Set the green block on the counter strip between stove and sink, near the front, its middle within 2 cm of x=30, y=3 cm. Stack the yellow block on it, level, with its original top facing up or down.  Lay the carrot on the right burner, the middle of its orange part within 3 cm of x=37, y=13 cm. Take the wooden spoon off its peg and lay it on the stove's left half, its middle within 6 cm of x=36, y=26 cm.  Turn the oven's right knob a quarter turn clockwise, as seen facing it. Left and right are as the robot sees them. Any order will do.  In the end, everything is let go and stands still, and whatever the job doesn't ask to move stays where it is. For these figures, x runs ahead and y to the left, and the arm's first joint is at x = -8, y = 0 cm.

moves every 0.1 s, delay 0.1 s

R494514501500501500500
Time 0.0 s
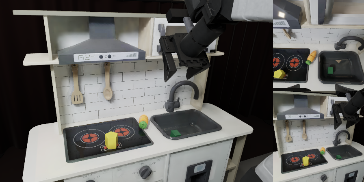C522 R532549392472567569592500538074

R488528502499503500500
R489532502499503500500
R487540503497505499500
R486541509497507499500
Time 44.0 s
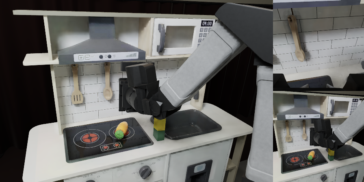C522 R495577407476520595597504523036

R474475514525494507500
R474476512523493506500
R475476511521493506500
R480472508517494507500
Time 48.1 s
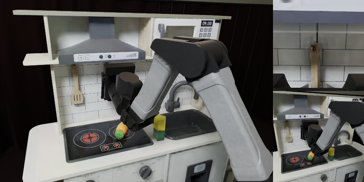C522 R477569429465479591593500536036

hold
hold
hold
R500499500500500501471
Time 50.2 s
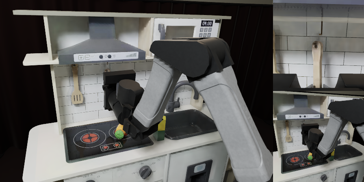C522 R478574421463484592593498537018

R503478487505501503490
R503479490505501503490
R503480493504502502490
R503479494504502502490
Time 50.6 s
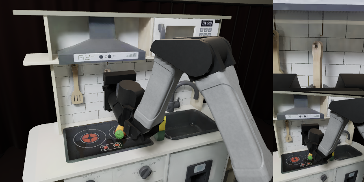C522 R478574418463484591593499537018

R503480494504501502490
R502480494504501502490
R501483495504501502490
R501489498503501501490
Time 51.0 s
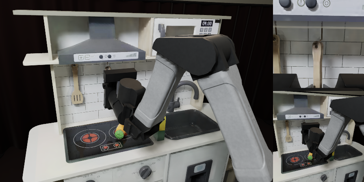C522 R478570417464481591593499537018

R502497499
R502502500
R501502500
hold
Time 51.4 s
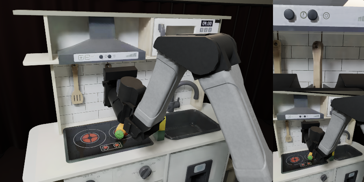C522 R478568417465479591593499536018

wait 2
R499505486494499498490
R498509472488499496490
R497509474488499496490
R494514474484500495490
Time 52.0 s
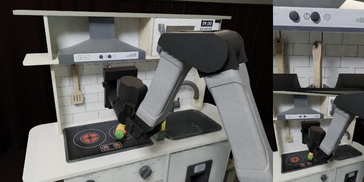C522 R479568412464484592593499536018

R495526474479501492490
R496538474474501489490
R493541473473501488490
R494543479474501488490
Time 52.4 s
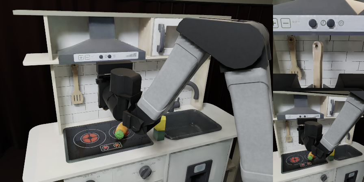C522 R476569403462499593593501538018

R494540485475502488490
R494536486475501489490
R493532484474501489490
R493530481473501489490
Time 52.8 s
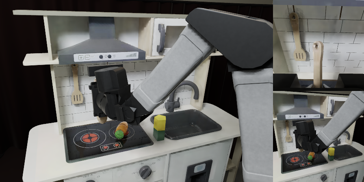C522 R473578399464523590593499537018

R492531479472500489490
R493533478471500488490
R495538477470499487490
R497543476470499487490
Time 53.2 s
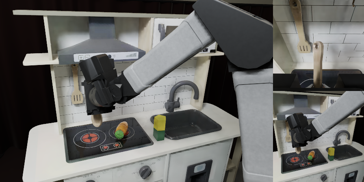C522 R469579396466543584593501537018

R500547475471499486490
R502548475470499485490
R501544476470499485490
R500541477470500486490
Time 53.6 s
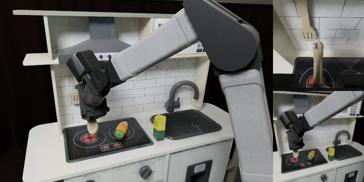C522 R466586392470563572593501538018

R502539477472500487490
R506535479476501489490
R509533483479501490490
R509530487482501491490
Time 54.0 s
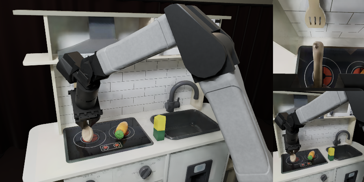C522 R463592388475579557592500539018

R505527491485501493490
R504525492487501494490
R504524493489501495490
R503523495491502496490
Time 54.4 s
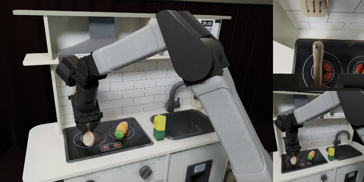C522 R464596386479585549592500539018

R503522497492502497490
R502519498493502497490
R502516498494502498490
R501514498495502498490
